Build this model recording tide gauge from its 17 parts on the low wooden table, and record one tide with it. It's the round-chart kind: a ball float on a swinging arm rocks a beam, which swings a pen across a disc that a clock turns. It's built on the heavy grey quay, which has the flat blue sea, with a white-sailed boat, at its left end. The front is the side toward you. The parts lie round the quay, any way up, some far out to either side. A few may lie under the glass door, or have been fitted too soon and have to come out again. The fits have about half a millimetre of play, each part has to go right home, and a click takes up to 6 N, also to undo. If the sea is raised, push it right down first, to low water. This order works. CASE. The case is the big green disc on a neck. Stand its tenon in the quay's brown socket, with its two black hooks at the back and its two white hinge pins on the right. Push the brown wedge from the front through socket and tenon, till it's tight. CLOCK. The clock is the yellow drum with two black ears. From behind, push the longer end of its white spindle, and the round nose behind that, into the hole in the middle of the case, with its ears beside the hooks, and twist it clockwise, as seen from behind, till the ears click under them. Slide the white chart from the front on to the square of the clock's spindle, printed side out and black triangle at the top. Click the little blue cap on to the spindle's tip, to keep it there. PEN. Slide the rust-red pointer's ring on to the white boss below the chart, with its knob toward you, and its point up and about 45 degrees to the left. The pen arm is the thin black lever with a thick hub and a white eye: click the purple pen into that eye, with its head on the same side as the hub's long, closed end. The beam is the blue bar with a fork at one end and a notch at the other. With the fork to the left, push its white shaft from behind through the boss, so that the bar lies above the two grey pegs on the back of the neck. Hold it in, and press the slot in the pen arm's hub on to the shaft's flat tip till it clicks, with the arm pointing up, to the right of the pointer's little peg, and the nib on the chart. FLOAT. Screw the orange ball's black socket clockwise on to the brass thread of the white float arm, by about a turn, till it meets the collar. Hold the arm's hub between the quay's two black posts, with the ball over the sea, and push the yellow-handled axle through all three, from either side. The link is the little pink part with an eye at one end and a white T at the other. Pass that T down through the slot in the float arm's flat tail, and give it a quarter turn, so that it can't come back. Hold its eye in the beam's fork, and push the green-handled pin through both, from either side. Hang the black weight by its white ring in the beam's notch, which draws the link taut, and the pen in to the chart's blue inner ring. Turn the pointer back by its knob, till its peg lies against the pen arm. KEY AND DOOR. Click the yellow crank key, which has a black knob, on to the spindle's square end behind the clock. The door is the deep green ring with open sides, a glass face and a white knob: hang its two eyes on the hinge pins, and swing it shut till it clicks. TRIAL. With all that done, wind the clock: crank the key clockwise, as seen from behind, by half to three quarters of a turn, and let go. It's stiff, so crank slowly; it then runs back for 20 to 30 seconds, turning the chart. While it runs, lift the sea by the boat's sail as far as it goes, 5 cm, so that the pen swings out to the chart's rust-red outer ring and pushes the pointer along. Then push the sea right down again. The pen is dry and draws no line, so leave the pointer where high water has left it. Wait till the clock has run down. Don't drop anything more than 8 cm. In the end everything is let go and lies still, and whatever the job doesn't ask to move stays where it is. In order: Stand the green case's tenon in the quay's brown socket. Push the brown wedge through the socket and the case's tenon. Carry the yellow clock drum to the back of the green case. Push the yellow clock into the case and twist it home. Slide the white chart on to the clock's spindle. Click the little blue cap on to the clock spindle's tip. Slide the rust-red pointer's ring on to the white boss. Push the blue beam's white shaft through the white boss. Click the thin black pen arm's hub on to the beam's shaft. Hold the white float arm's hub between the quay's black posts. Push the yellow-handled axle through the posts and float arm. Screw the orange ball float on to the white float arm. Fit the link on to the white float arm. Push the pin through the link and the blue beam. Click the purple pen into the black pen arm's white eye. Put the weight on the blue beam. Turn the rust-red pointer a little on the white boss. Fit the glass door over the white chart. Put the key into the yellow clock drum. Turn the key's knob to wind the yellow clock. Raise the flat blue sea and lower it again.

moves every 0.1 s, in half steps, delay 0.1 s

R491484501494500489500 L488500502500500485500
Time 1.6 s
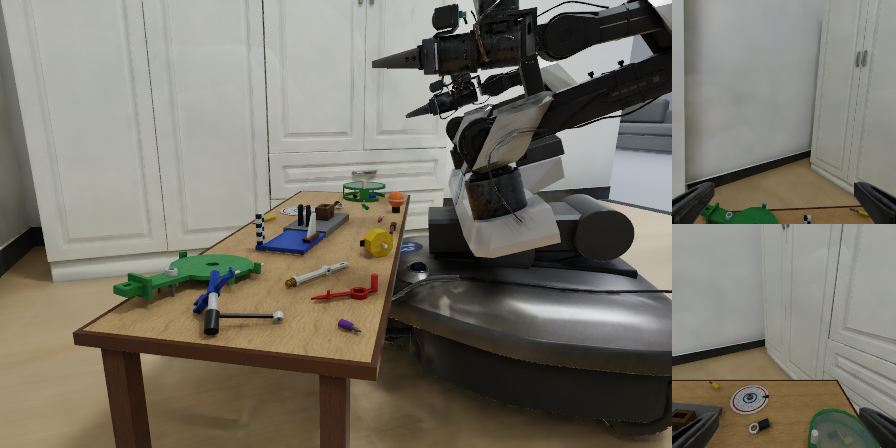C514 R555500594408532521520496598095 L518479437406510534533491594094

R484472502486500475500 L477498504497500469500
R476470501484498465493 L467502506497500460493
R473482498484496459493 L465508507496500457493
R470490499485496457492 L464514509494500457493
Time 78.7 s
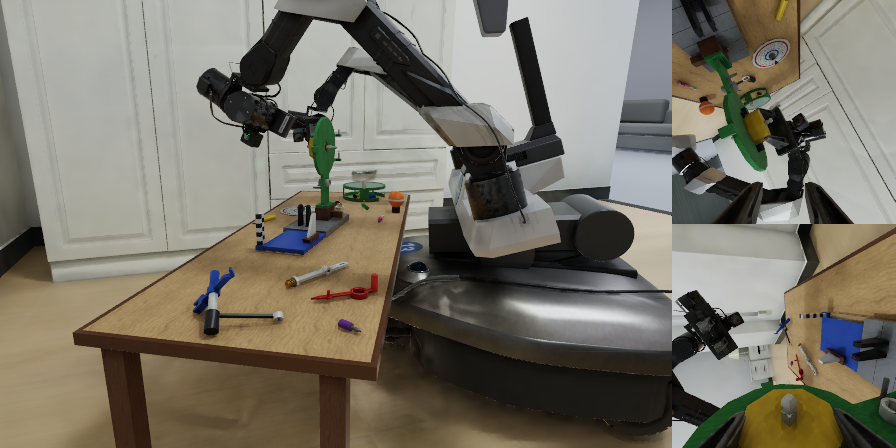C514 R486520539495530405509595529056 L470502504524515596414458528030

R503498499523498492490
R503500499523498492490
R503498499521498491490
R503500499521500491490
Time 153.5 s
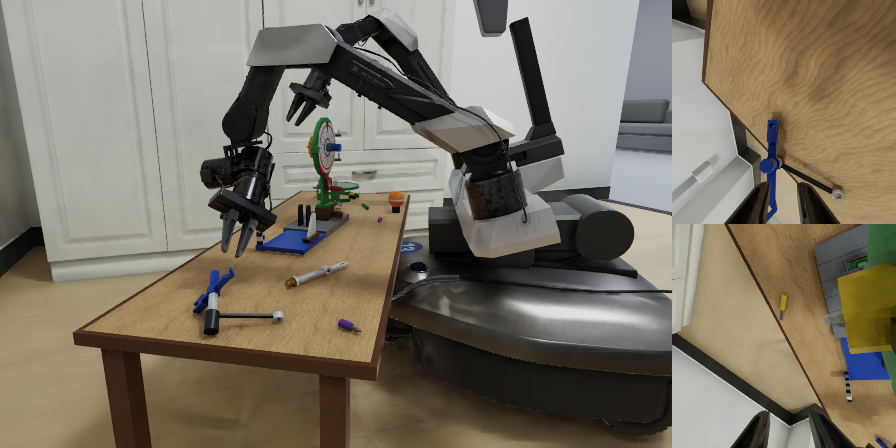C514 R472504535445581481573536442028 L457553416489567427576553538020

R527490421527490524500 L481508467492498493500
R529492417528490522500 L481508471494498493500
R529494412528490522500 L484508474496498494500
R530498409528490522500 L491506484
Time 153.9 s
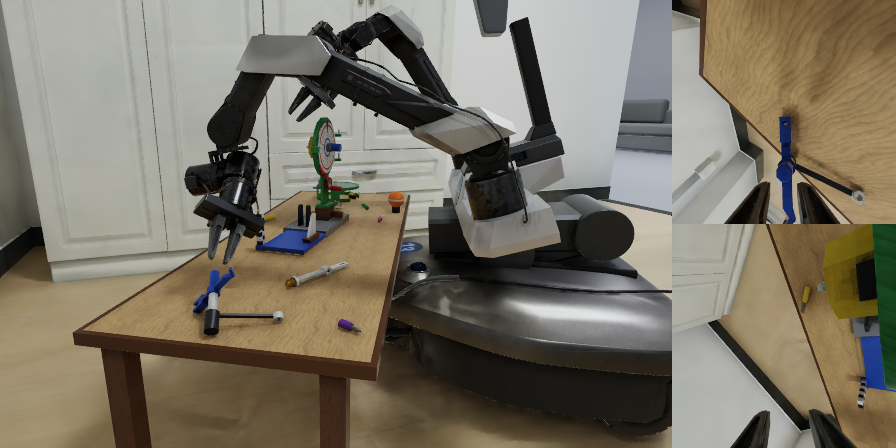C514 R475500524431572496565560454028 L454554411493565424578551537020

R532502409530490523500 L497504490
R533504408530492523500
R533506406528492522500
R533508408526492521500
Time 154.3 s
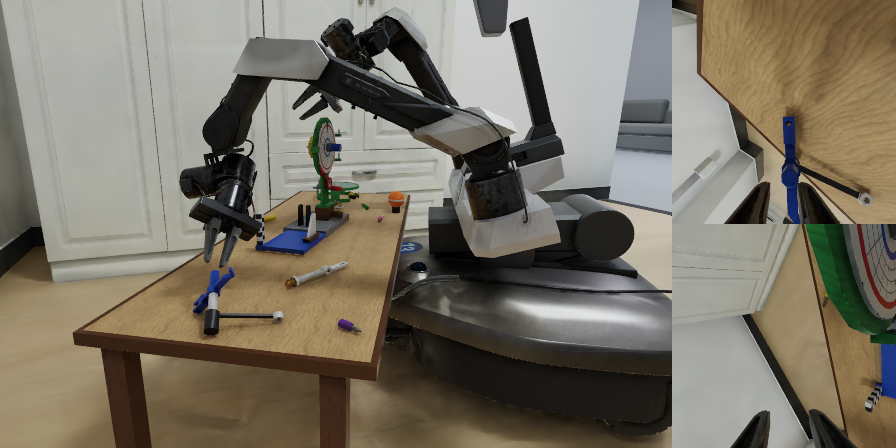C514 R478498511420559510554579470028 L453554410494565424578551537020

R530508419521492517500
R527510433518494514500
R517508457510496508500
R514506465506496507500
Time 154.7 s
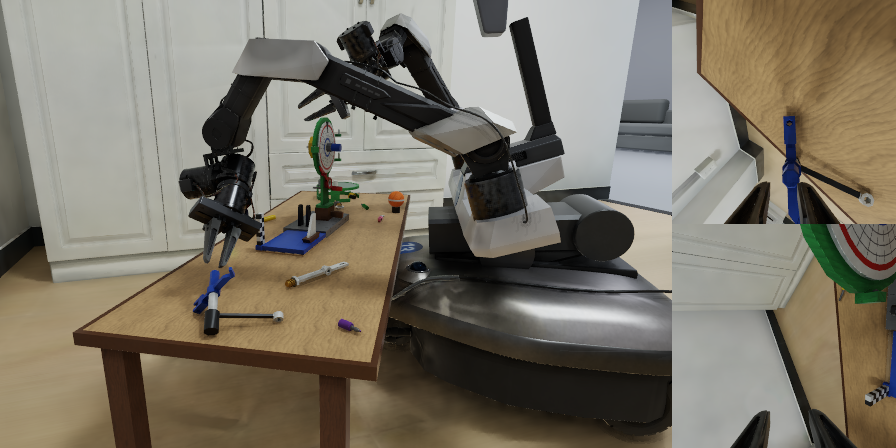C514 R482499499413547515545588484028 L453554409494564424578551537020

R512502470508498507500
R511502472508498507500
R513506473509498506500
R511506477507498505500
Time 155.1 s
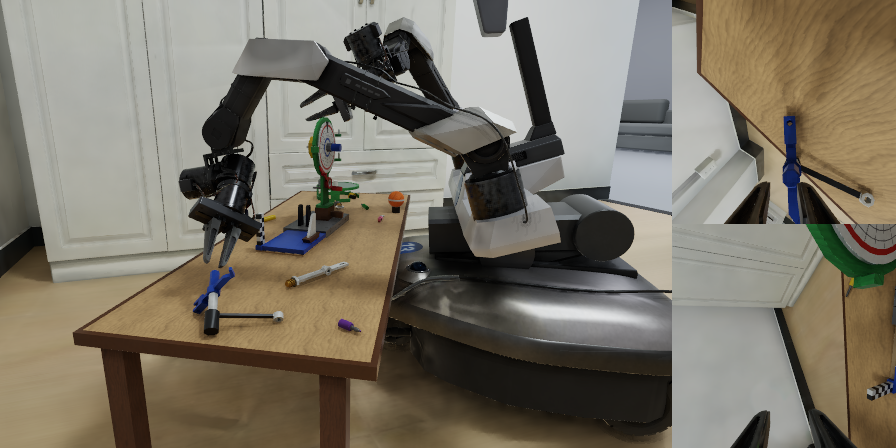C514 R483498495411542517541591489028 L453554409494564424578551537020

R509504478505498504500
R508502480505498504500
R510504480507498505500
R508502486
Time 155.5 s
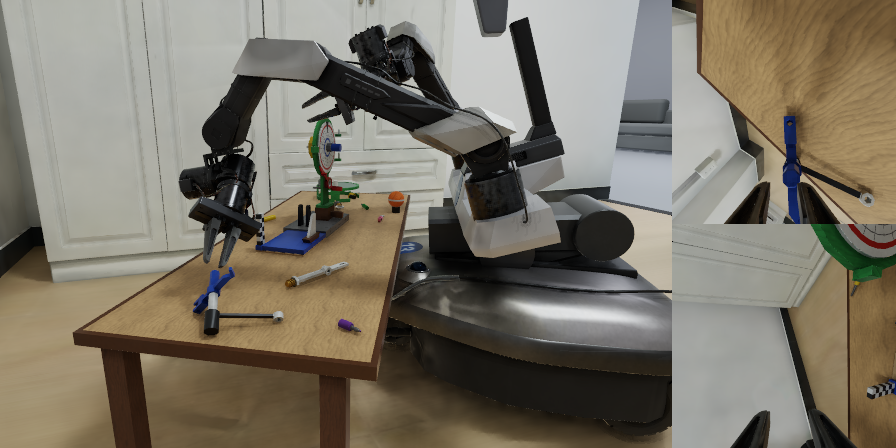C514 R484498492409538518538592494028 L453554409494564424578551537020

R506504490
R504504495
hold
hold
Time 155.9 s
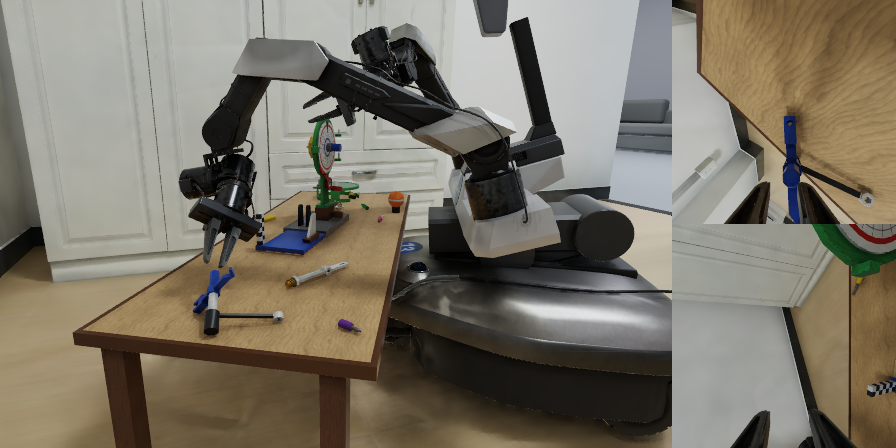C514 R484499491409537518537593494028 L453554409494564424578551537020

hold
L493526491502496501500
L487544484502494501500
L488554480503492499500
L494542487503496499500
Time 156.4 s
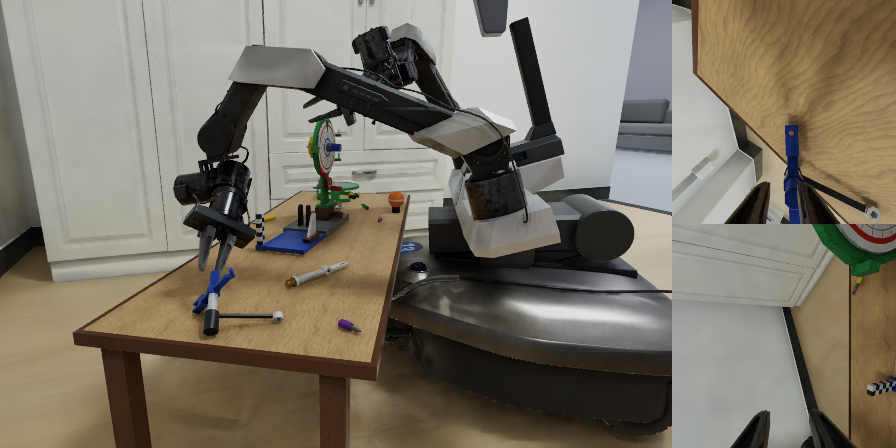C514 R485498490409537518537593494028 L451558407495565424577551539020

L497532486503496499500
L496528488
L493524486
L496522488
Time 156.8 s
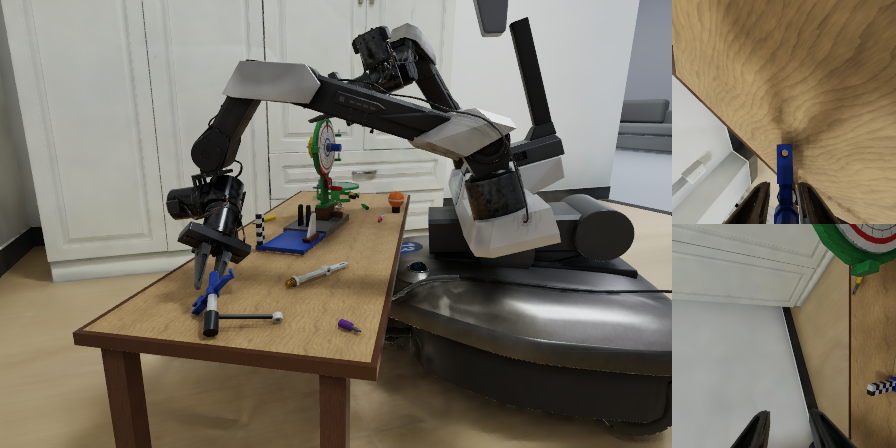C514 R485498490409537518537593494028 L450564405497565424576550541020

L497518490
L497514490
L499514491
L502514490
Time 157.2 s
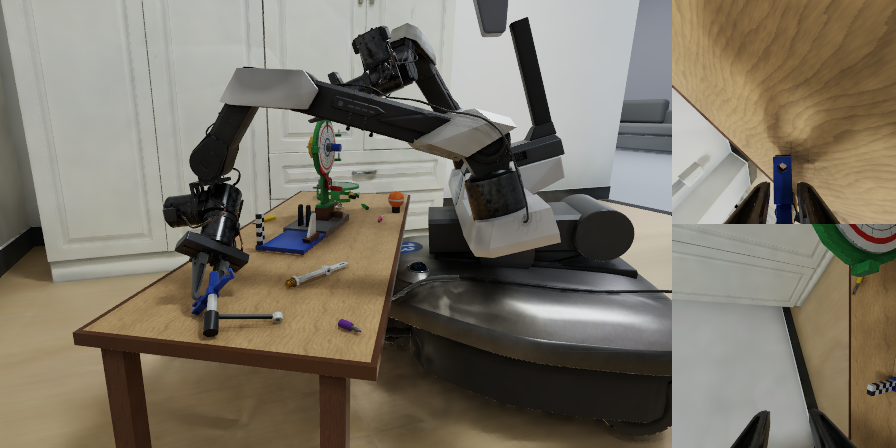C514 R485498490409537518537593494028 L449567403497565424576550541020

L503512493
L501508496501498498480
L500504500501498498480
L500504500502498501488
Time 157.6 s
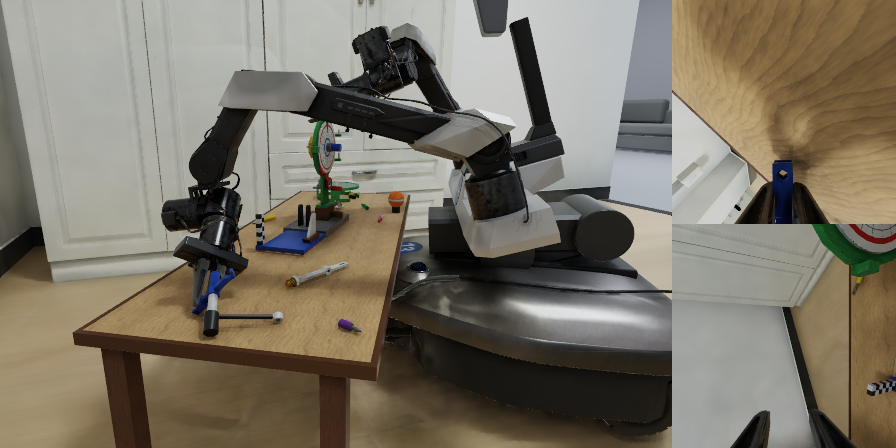C514 R485498490409537518537593494028 L449568401498565424576550541012

L500504500502500501488
L502502501502500501488
hold
hold
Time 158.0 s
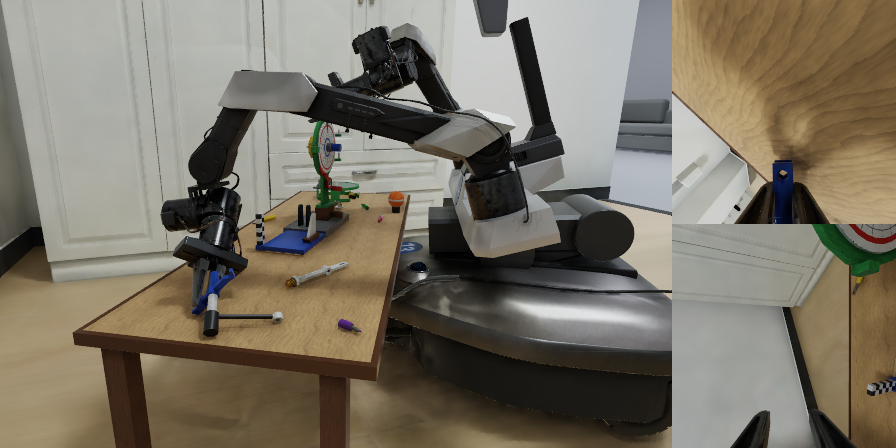C514 R485498490409537518537593494028 L449568401498565424576550541012

hold
hold
R497500501 L500480506503498503490
R495500502502502501500 L499456514506496507490
R495500502 L490446524511492515490
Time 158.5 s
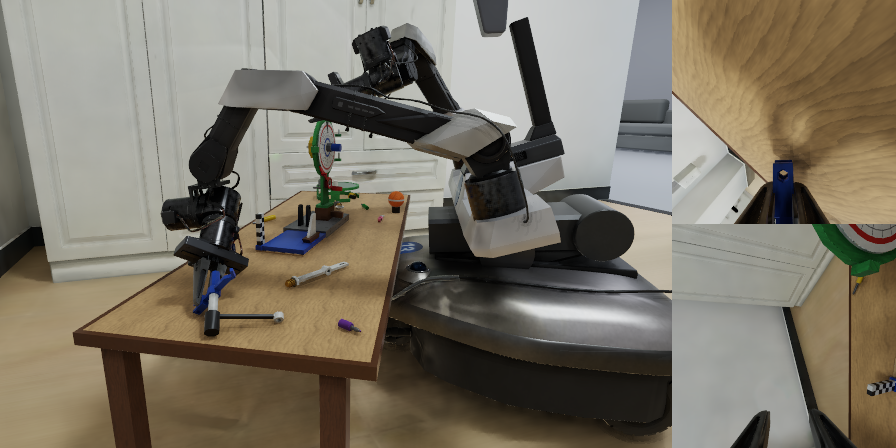C514 R485498490409537518537593495028 L450568402499567426576549543012

R497502501 L479438530514490525490
L476442540519490529490
L473444545522488532490
L473444547523486533490
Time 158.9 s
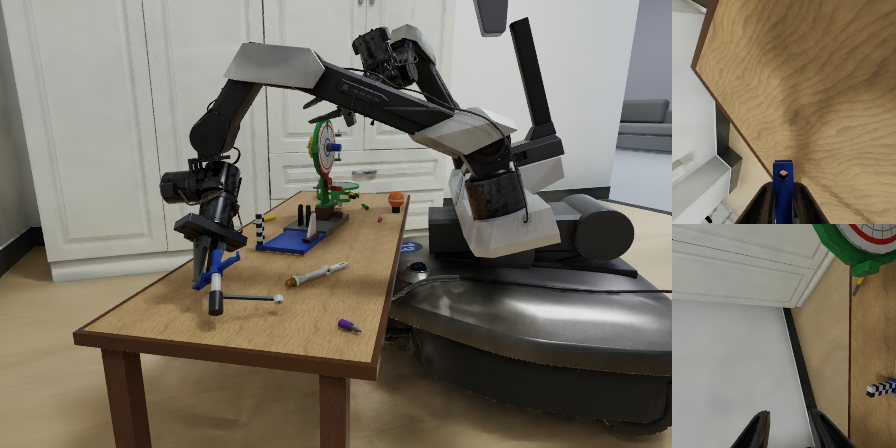C514 R485499490409537518537593495028 L448560407495575434564553556012

L473442547522488530490
L474442548523488529490
L474442550525486529490
L476440551526486527490
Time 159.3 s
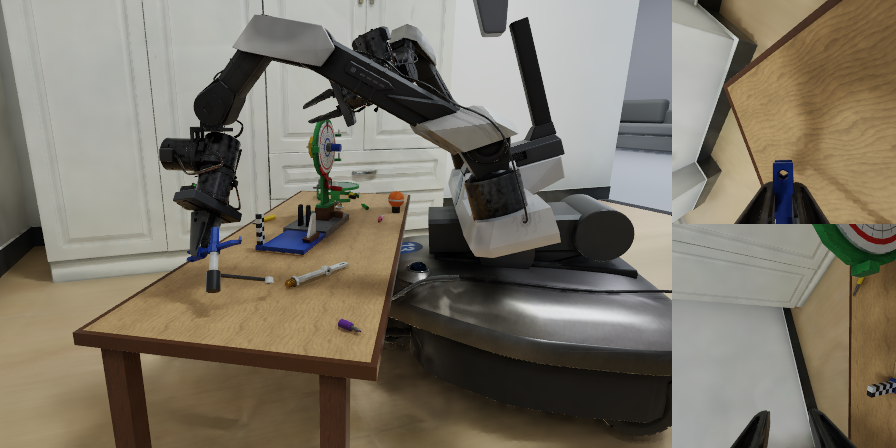C514 R485499490409537518537593495028 L445552416487584447547552572012

L476440551526486527490
L475438552526486526490
L474438554526486526490
L475438557527486524490
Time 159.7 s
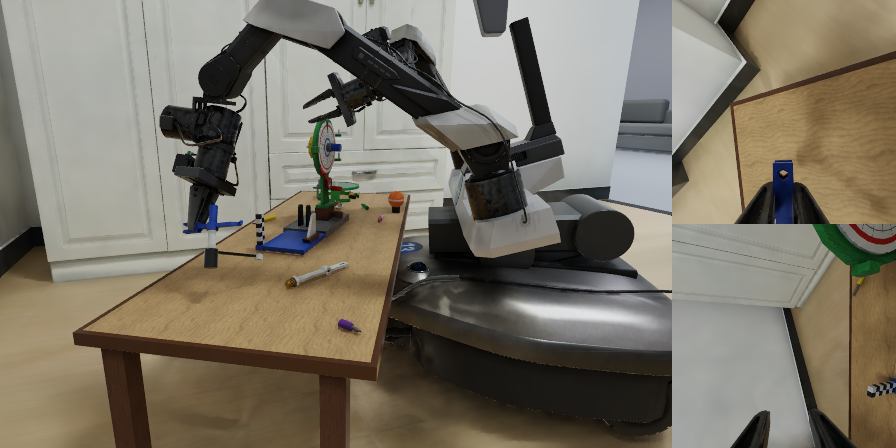C514 R485499490409537519537593495028 L441544425478590463529543586012

L477438558529488524490
L479438558530488523490
L479438558530486521490
L481440559531488519490
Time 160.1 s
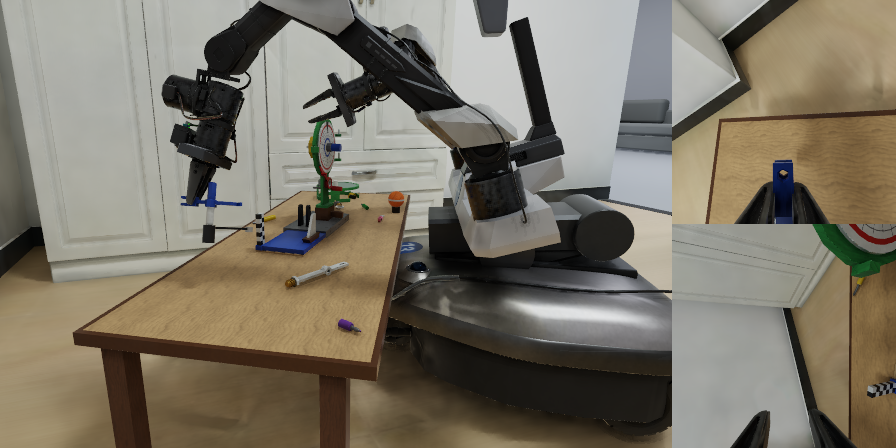C514 R485499490409537519537593495028 L437535436469593479514526596012

L481440559531488519490
L485440559534488518490
L483440560534488518490
L486440561535490516490
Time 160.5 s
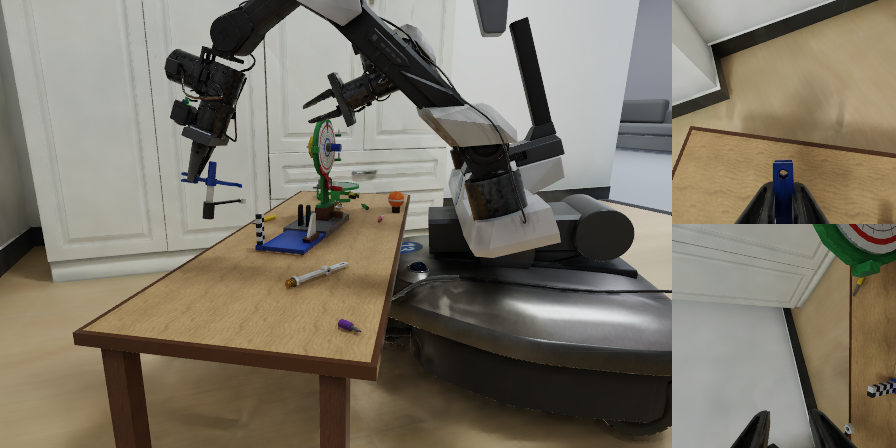C514 R485499490409537519537593495028 L435526447462592498503503600012

L490444563533490513490
L493446562534490511490
L494450562537492510490
L497452561538492509490
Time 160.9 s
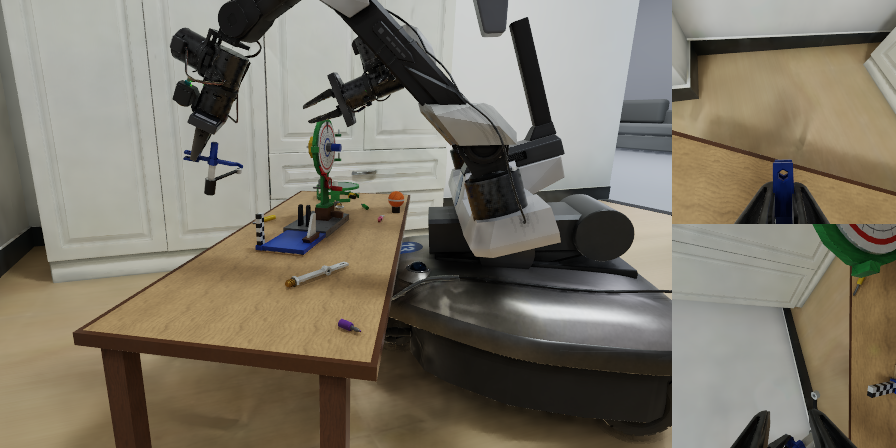C514 R485499490409537519537593495028 L433518459455588518495478597012

L500452560536492508490
L502454561536494506490
L503454562537496504490
L507458559537496504490
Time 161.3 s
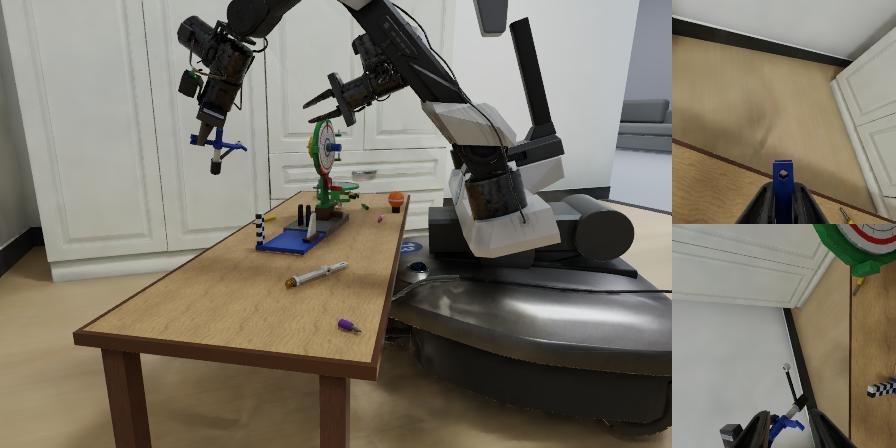C514 R485499490409537519537593495028 L433511470452579537490452587012

L511460558538498502490
L516464558539500500490
L516466556537500500490
L521470556538502498490
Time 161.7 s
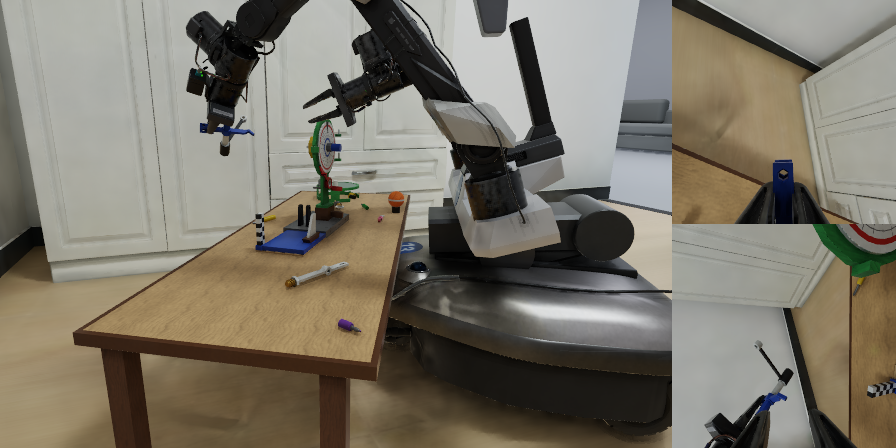C514 R485499490409537519537593495028 L435505481452567557487431571012

L525472555538504496490
L527476552536504495490
L529480550535506494490
L535486548535510493490
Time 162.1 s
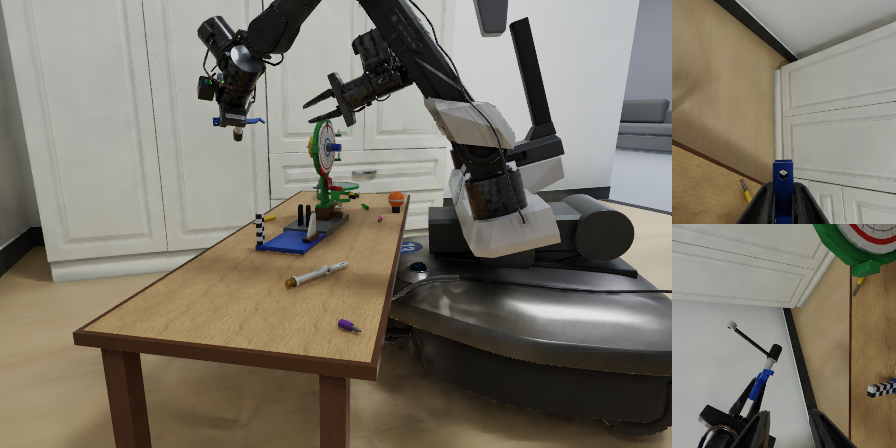C514 R485499490409537519537593495028 L439502491456552574484415550012

L540490546536510491490
L543498543533512487490
L546502542531514487490
L548506536531516487490
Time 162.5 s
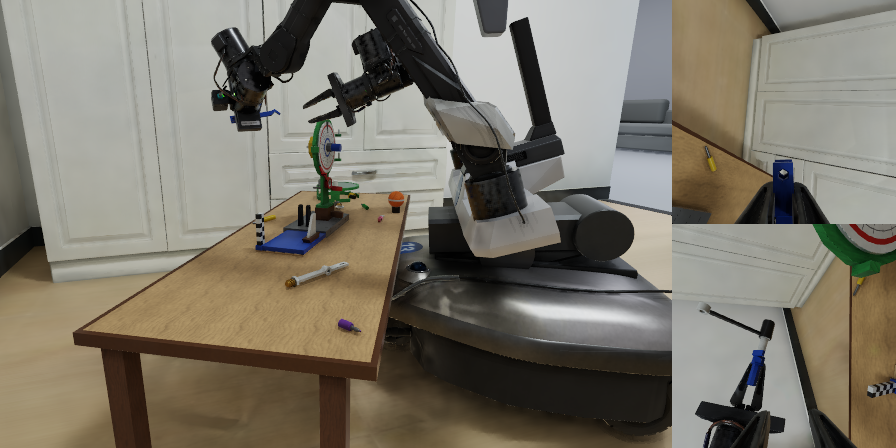C514 R485499490409537519537593495028 L447500500466534588479407529012

L553514534530518484490
L553516530526518484490
L549516524520516488490
L538514517514514491490
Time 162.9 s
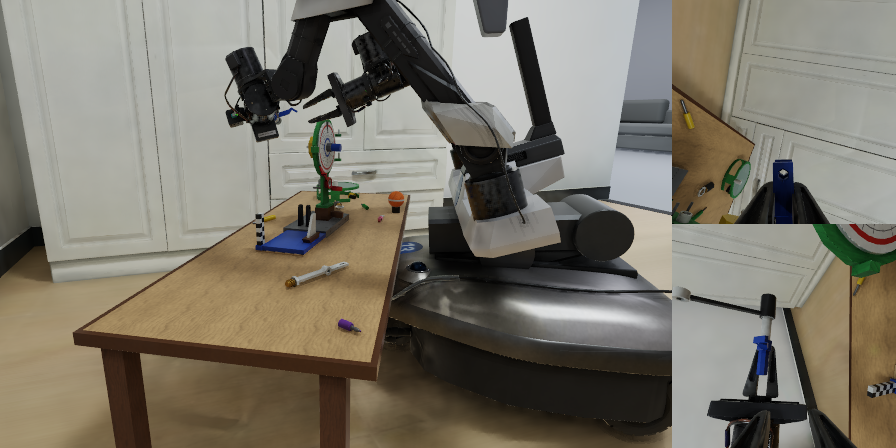C514 R485499490409537519537593495028 L457502505481519596471405513012

L531510514512512492490
L525508512509508493490
L522506511507508494490
L518506509506506496490
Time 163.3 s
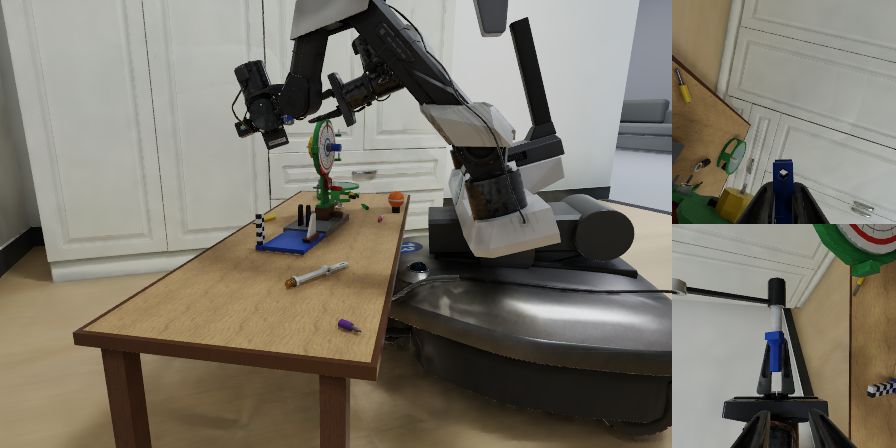C514 R485499490409537519537593495028 L463505507489512599467406508012

L514502508505504498490
L516504509505506498490
L516502509506506496490
L514502508506504496490
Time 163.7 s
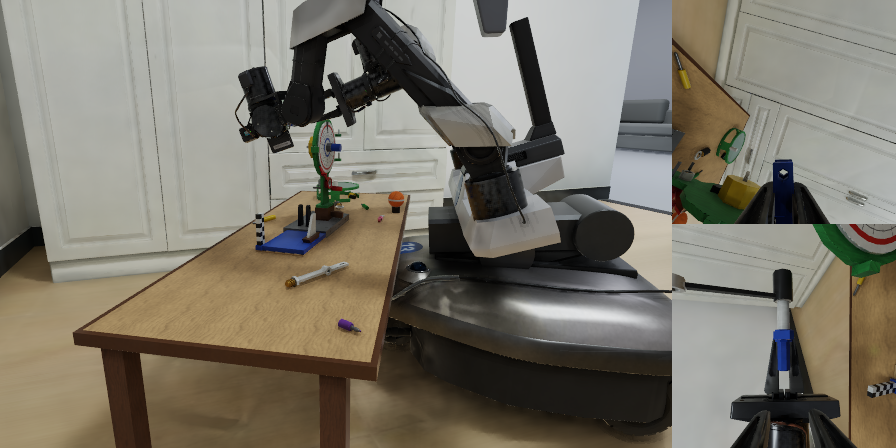C514 R485499490409537519537593495028 L466506508494508599464407506012

L509502506
L504498506
L500496504
L500494504
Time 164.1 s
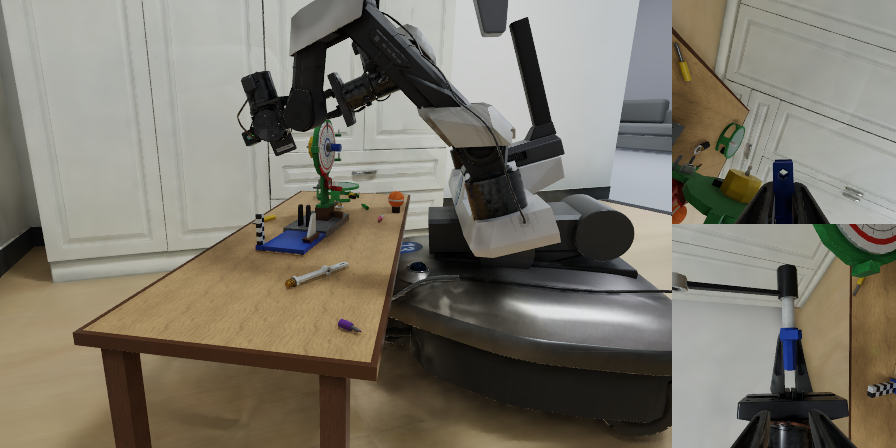C514 R485499490409537519537593495028 L468507508496507600463407505012

L500494504
L500494504
L500496504
hold
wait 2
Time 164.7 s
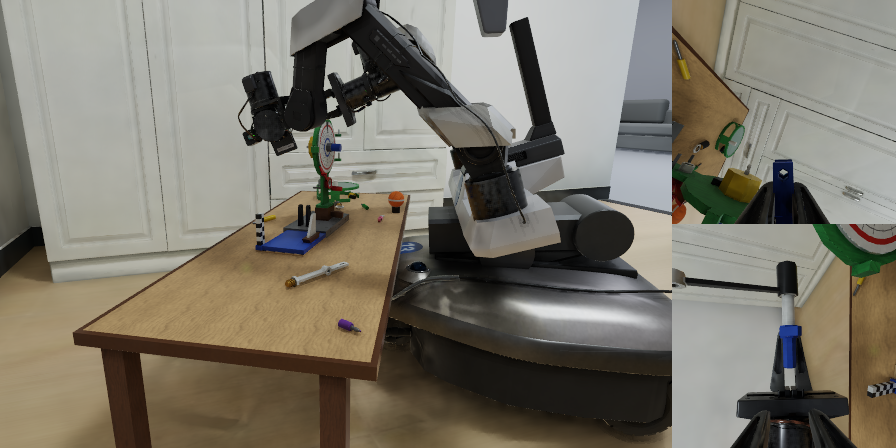C514 R485499490409537519537593495028 L468507508496507600463407505012

hold
R484508519499500497500
R471514534497498497500
R465516544
R474506537
R478506528
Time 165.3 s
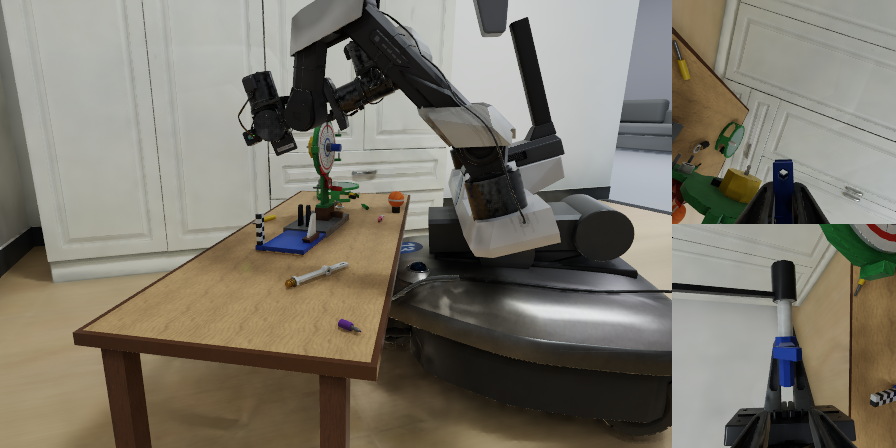C514 R480501495409538517538592495028 L468507508496507600463407505012

R479508520
R480510518499500497500
R483510517
R487506512
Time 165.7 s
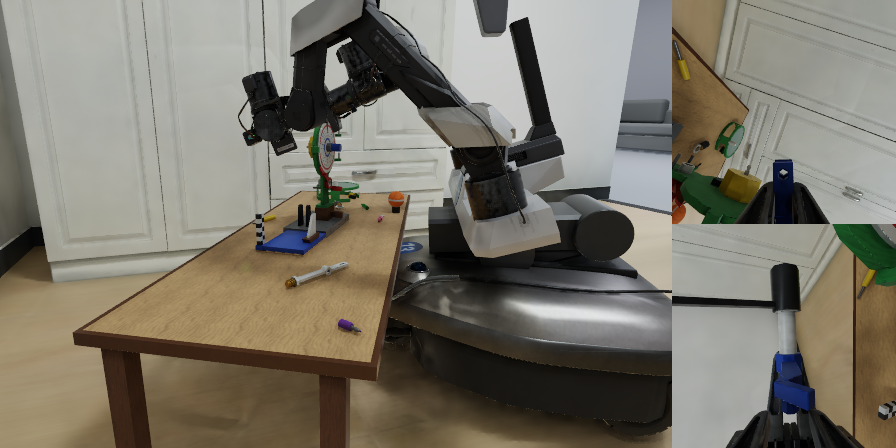C514 R477503498409539517538592494028 L468507509496507600463407505012

R488506508
R488508504
R486510503
R488510502503498499500
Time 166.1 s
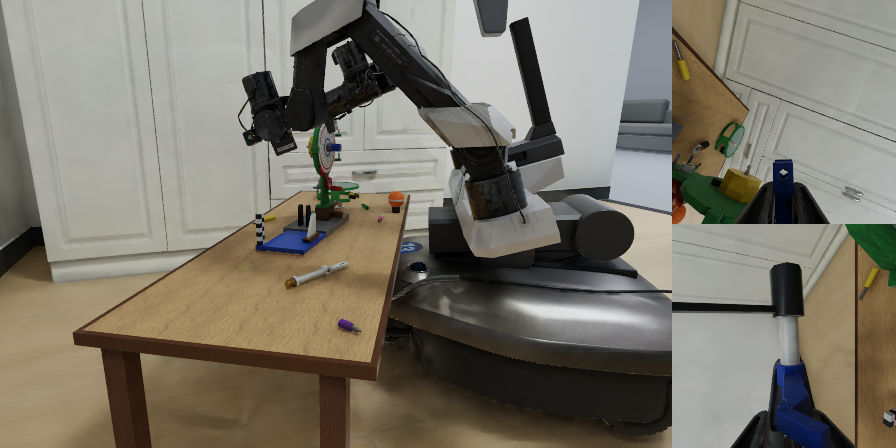C514 R474503500410539517538592493028 L468507509496507600463407505012

R494508500503498499472
R498506499500500500472
R498502499500500500486
R498502499500500500488
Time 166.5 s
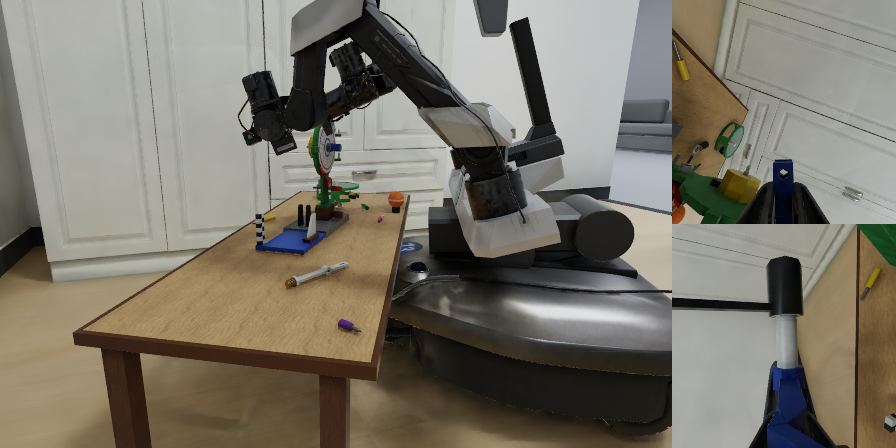C514 R473504500410539517539592495013 L468506509495507600463407504012

R501502498500500500488
R500500500500500500488
R500500500
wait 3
L500500500500500500514
L500500500500500500510
L500500500500500500508
hold
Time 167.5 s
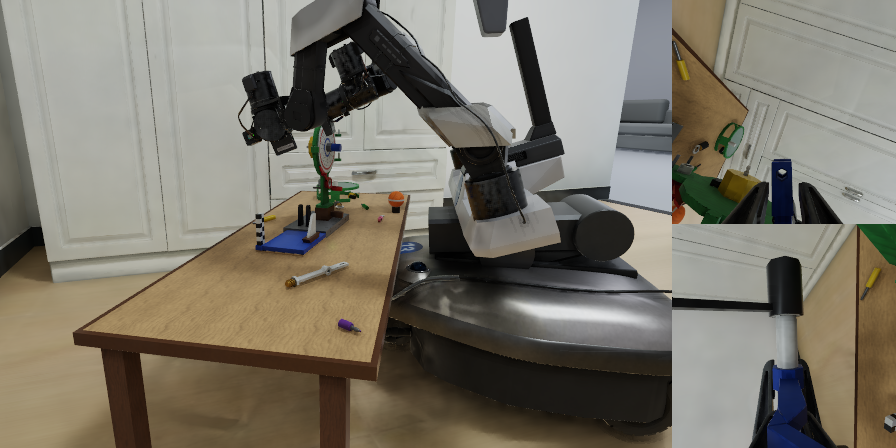C514 R473505500410539518539592495013 L468506509495507600463407504022

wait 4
L500498489
L499498480
L497496475
L494496476499498504500
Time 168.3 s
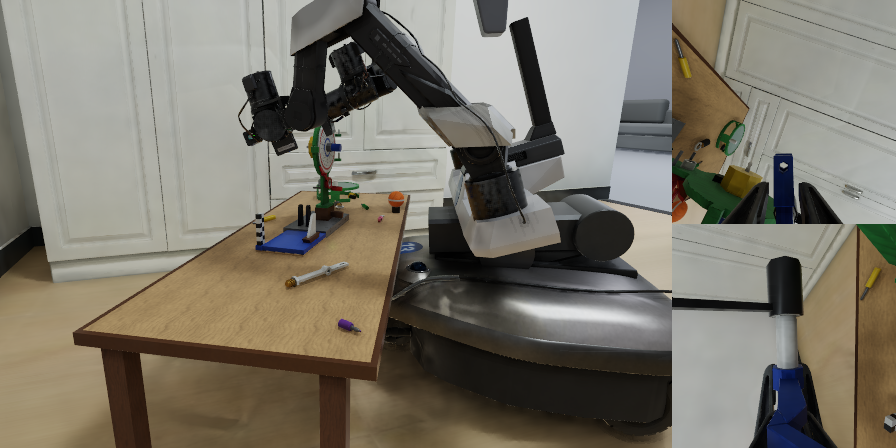C514 R473505500410539518539592495013 L468506507496507600462407505022

L496496479
L495496481
L496498479
L497498481
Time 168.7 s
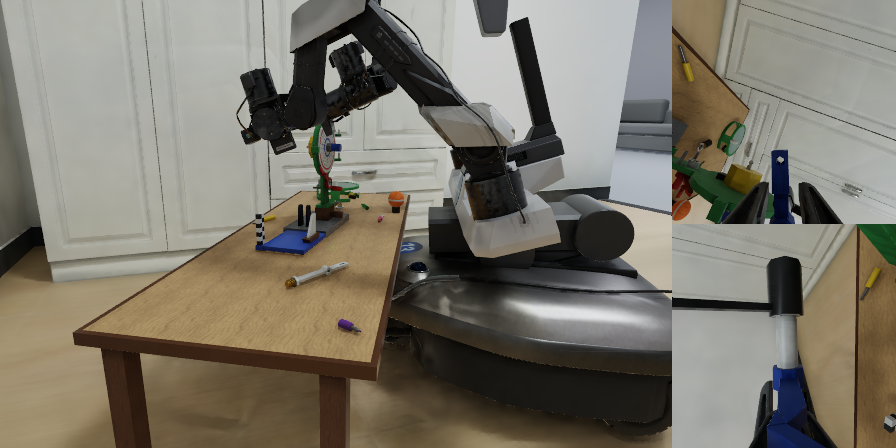C514 R473505500410539518539592495013 L468506504496507600464407505022

L496498488
L496498494
L498498495
L497498497
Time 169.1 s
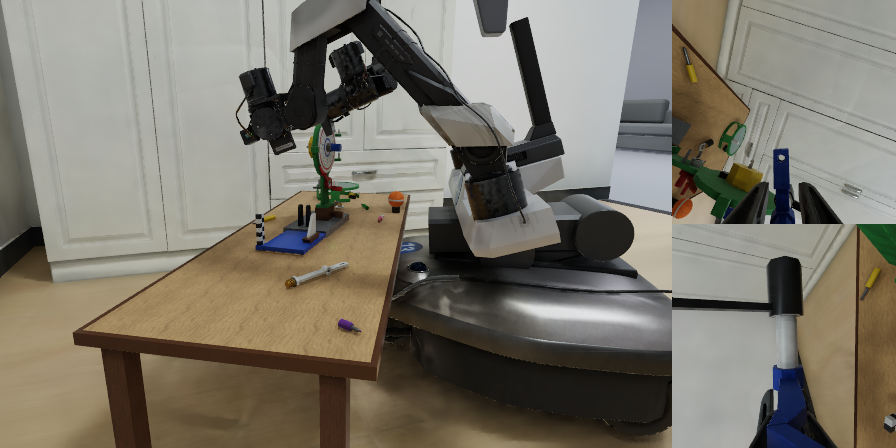C514 R473505500410539518539592495013 L468506502496507600463407505022

L497498497
L497498497
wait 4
L498492471498494488500
L499484444496486479500
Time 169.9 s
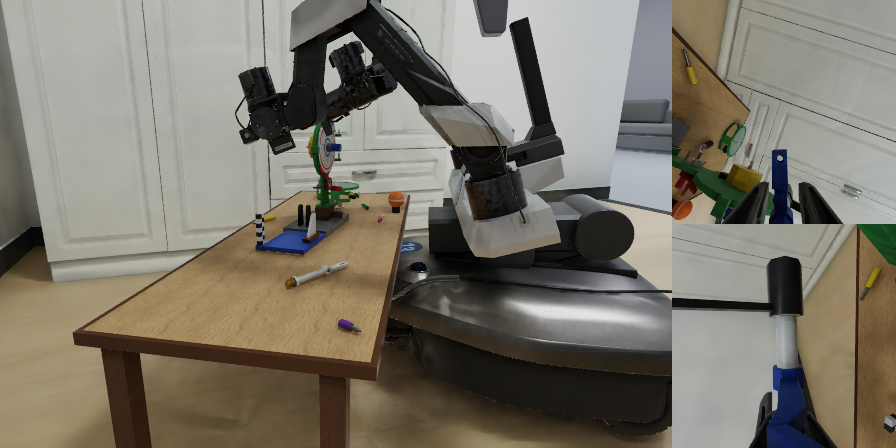C514 R473505500410539518539592495013 L468505501495507600462407505022

L497482443497486481500
L499474444497484480500
L500472440496480473500
L500466435493478469500
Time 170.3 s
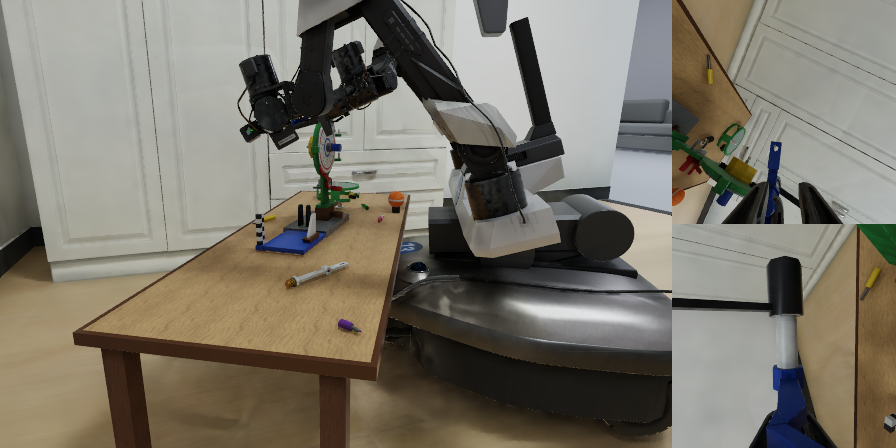C514 R473505500410539518539592495013 L468503491487511599448415503022

L500460440494476472500
L503458445494476472506
L506460448494478472506
R503500486514494501490 L505458450494478472505
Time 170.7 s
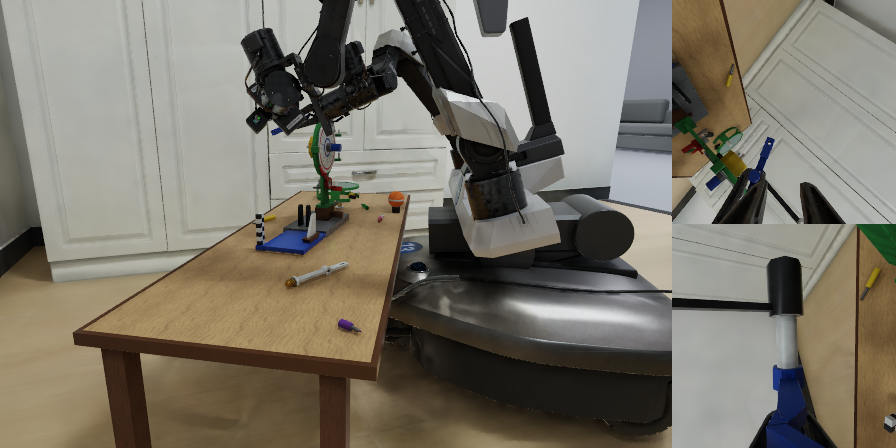C514 R473505500410539518539592495013 L468497480476520595430429498025

R506498474530488506490 L502454451494476472500
R507502466534486507490 L505454455494476472500
R509510462535486505490 L506456457494478472500
R509512462535486505490 L507460460494478472500
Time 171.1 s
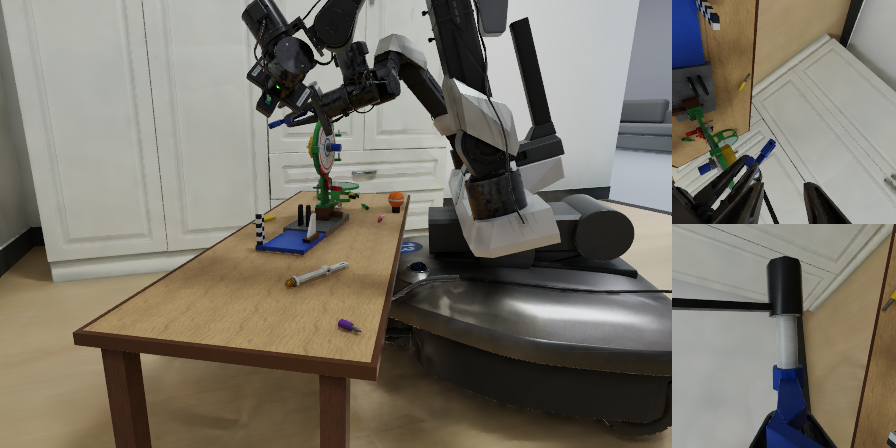C514 R473503496407532518535592517013 L469491471468530590417446489028

R508510464535486505490 L507460462494476472500
R506508464535486505490 L510460465495476470500
R507508462534484507490 L509460467495478470500
R507508462532484506490 L510462470495478470500
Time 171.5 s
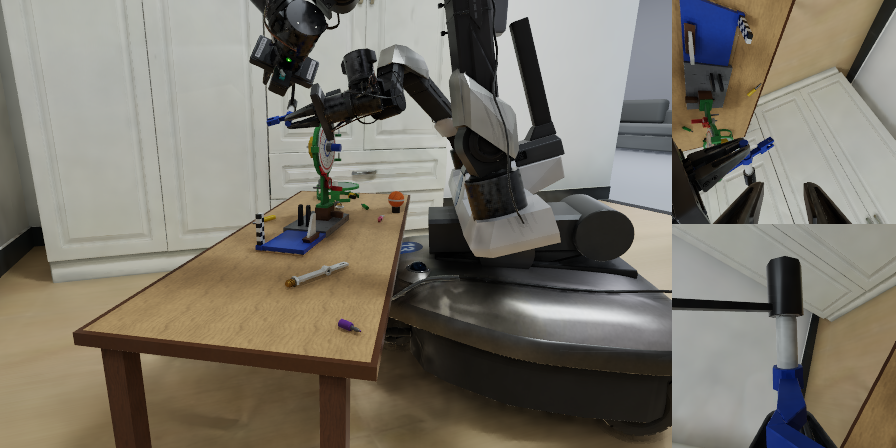C514 R473503491404524517529585544013 L471484464463542583409465477028

R508510464535486505490 L509466471495478470500
R505506465535486505490 L511466477495478470500
R506506464534486507490 L511466478493478469500
R505506465534486507490 L513466484493478469500
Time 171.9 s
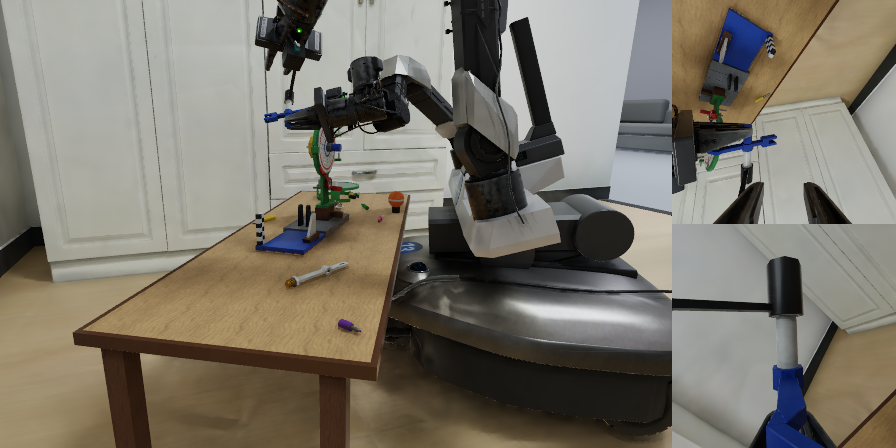C514 R474503485402516512520571568013 L474478459462553576408484465028

R507508466534486507490 L512468487496478468500
R507508466535484505490 L517468505496480468500
R507506466535486505490 L519470518494480467500
R504502467535486505490 L515482521497492481500
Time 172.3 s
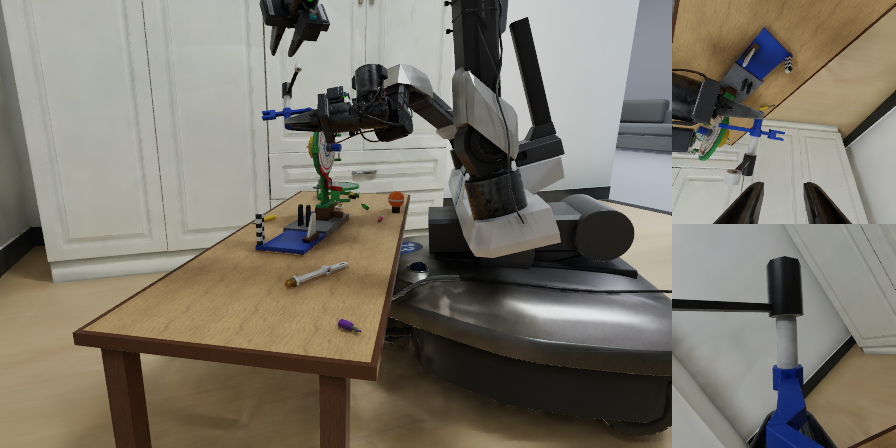C514 R474503479401510506510551585013 L477471457463565567414502450028

R505502465534486507490 L506494513
R505504465536484508490 L503506503
R507506466535484505490 L501506503
R506506479521492502490 L501504503
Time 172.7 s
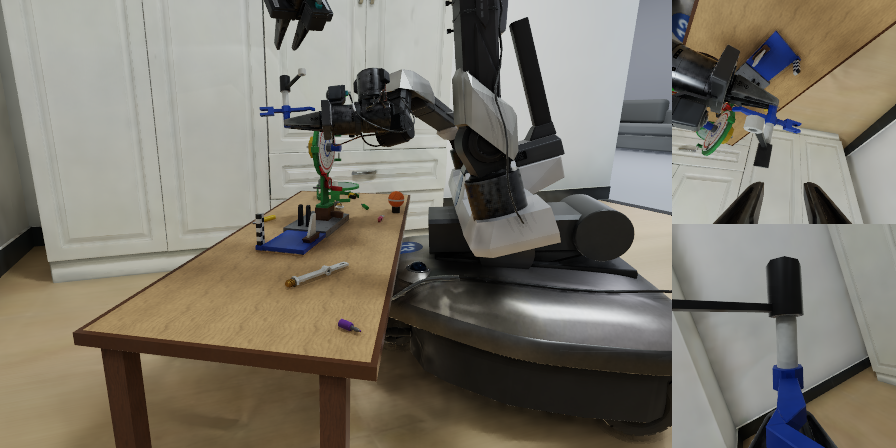C514 R475503473400505498499528596013 L478469459465567566414505448028

R505502483518492503490
R504498480522492504490
R502498479520492504490
R503498486510494502490
